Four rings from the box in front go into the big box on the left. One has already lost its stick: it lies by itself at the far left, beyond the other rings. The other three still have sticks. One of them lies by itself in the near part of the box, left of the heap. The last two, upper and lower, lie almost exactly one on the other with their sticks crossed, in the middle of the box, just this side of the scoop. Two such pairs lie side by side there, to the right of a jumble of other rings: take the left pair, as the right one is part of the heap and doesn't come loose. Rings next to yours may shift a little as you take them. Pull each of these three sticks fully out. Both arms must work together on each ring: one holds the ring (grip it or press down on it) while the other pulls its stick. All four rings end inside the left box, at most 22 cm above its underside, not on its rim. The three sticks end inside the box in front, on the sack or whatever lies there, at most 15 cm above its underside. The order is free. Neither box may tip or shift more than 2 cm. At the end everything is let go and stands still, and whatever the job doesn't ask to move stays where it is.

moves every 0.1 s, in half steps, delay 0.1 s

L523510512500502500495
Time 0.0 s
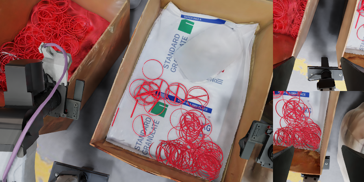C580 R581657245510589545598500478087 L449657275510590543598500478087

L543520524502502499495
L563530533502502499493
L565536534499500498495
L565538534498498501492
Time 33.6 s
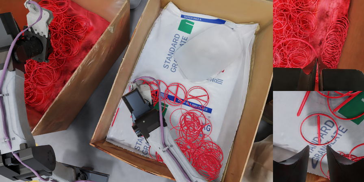C580 R505717261495598520598501517031 L427682322524579557593499463002

R500518496497502495500 L497466506510504497498
R500518496497502495500 L497468506510504497498
R500518496496502493500 L496468505510504497498
R500518496496502493500 L496468505510504497498
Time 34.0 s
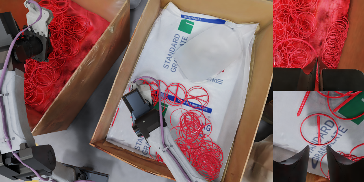C580 R505717261495598520598501517031 L427681323524578557593499463002

R500518496497502495500 L496468505510504497498
R500518496497502495500 L496468505510504497498
R500518496496500493500 L496468505510504497498
R500518496496502493500 L496468505510504497498
R500518496496502493500 L498474504509504495498
R500518496497502495500 L500482500505504497498
R500518496497500495500 L502490499
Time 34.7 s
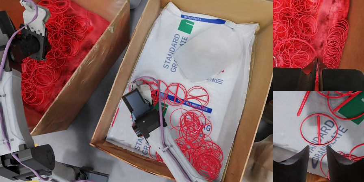C580 R505717261495598520598501517031 L426679323525576559592499462002

R500518496496500493500 L502490499
R500518496496500493500 L502492499
R500518496496500493500 L500492500
R500518496496500493500 L500492500
R500518496497500495500 L500492500
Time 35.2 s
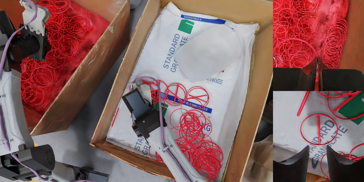C580 R505718261496598520598501517031 L426678323526576559592499461002

R498514497 L500492500
R499506498 L502494499
R499504498 L500494500
R499504498 L500496500
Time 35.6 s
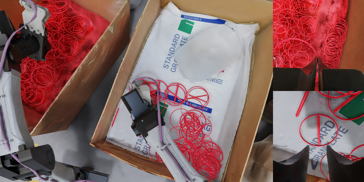C580 R505719261497598519598500518031 L427678323526576559592499461002

R499504498 L500496500
R502534496498500497500 L500524500
R503564494497498495500 L499552503498500501498
R508586486495498491500 L501582495493500500498
R513590479492498491500 L503590489491500500498
R508558486497498495500 L503590489492500502498
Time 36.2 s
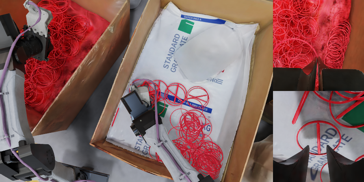C580 R505728260498598518598499518031 L426686325526576560592499461002

R502532496 L505590488492500502498
R502516499 L503590489492500502498
R502516499 L503594489490500503498
R502516499502498499470 L504602491489498504498
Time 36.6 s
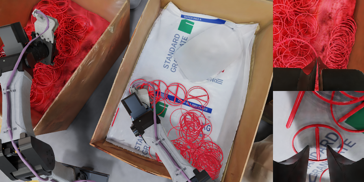C580 R506732259499598517598498518031 L426699326526576560592500460002

R502516499502498499470 L505610488486498503498
R507518496501500497487 L503614485486498503498
R505518493 L504610486486498503498
R505516493 L505608485487498505498
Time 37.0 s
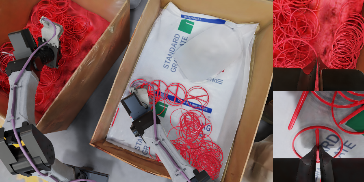C580 R505732260498598519598498519005 L425712327526577558592499461002

R507516492 L505608485487500505498
R502506499500500500497 L509610483487500505498
R497496506504500502497 L511610482487500505498
R491468517511500507497 L512604481486500503498
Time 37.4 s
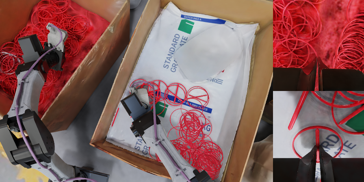C580 R505732260498598520598498519005 L424726327524578557592499461002

R483442526519500512497 L512596481488500502498
R482412529524500514497 L511568482490500503498
R482388529528500516497 L511542480490500503498
R482380529529500518497 L512524484493500504498
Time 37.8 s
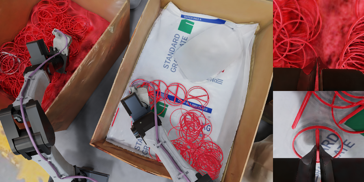C580 R504727262496597523598500519005 L424737327524580555592498462002

R485390530522500515497 L513520486493500504531
R488402528515500510497 L513520486495500503531
R493414532515500514497 L512520484495500503522
R492418539517500522497 L512520484495500503500
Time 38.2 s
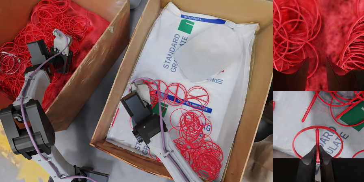C580 R503715264491595530598503519005 L424738327524580555592499462032

R493416541518498527497 L512490481493500504500
R493410548519498533497 L512460481493500504500
R491412544521498532497 L515430482495500499500
R490416538520496530497 L515392498504500495500
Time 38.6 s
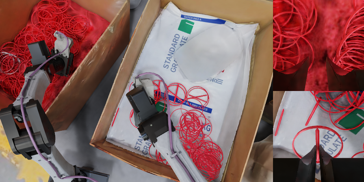C580 R503710268484593533598510517005 L425739323525584549592494462032

R489420534518494527497 L516372507509500492500
R489422534518494527497 L518366508510500490500
R489422534518496527497 L523372503508500486500
R491420533518496527497 L524378498507500484500
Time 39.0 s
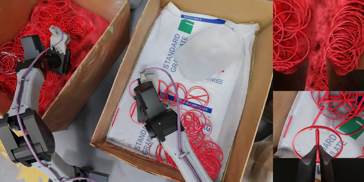C580 R503706272476590536597519517005 L428724321529584545592489462032

R490428527517496522497 L517408502510500490500
R492428526517496522497 L514406501510498490500
R492426526518496524497 L515400494506496487500
R495422528519496526497 L516386491505496485500
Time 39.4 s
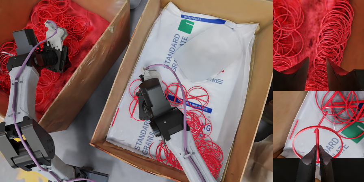C580 R503702275469587539595526517005 L430713319535583544590482461032

R494428522516496521497 L509402500510496490500
R493410525521496525497 L514384497510496485500
R492390534525496532497 L521370484505498481500
R496368541531498538497 L528348480505498476500
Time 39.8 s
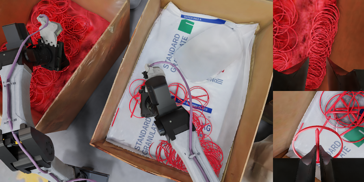C580 R503698277463583541593533518005 L432700317541581542589474463032

R497356539534498540497 L534342478508496477500
R495366528530496536497 L541366474508496477500
R495382519525494532497 L548390470506496478500
R494408513519494526497 L538422474504498484500
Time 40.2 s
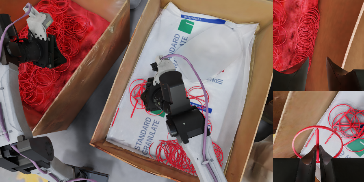C580 R503686284451571551587544522005 L437680313549577541586464465032

R494428506515496519497 L547430469505498485500
R494436501512496514497 L557430463504498484500
R496470498504498507497 L564436452503496482500
R498500497499498503497 L575450446501498481500
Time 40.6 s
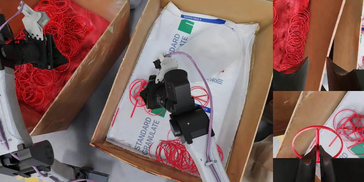C580 R502683285447568551584548524005 L442671309554572543584458466032

R498516497496498500497 L570468453497500483500
R500516496 L571480450495500482500
R501514497 L575486446494498481500
R502512499 L583488436495498480500
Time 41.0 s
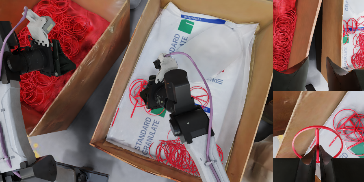C580 R502683285447568551585548523005 L449668304558569543581452467032

R502510499 L586482433497498479500
R502508499 L584486429494498478500
R501508497 L581492428491498480500
R501508497 L578500428488498479500
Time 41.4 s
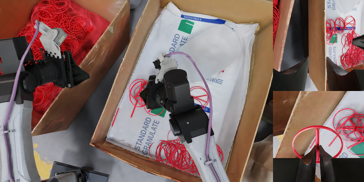C580 R502684285447568551585548523005 L462667294564563544577445468032

R502508499 L576504427489498481500
R502508499 L572506424489498481500
R502508499 L571508423489500481500
R502508499 L572514424487500482500
